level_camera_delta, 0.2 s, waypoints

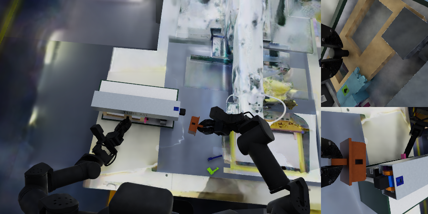R 207 1226 381, -60 78 16, 27 2 96, 12. L -162 1369 456, 42 39 82, 77 -63 -10, 20. Camera 1441, 1 93 37, 100 -1 0

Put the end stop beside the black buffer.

R493497562503484502488 L500500500500500500480
